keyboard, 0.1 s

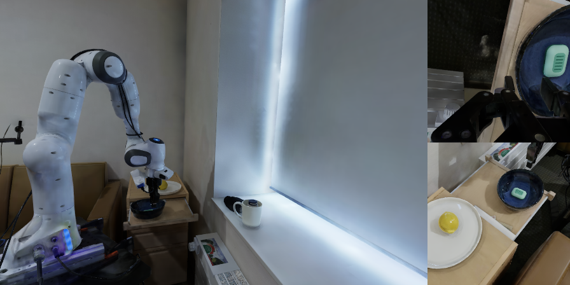R -301 456 1035, -12 97 21, -47 -24 85, 39. Camera 568, 0 13 99, 100 -2 0

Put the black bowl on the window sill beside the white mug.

> f3 x1
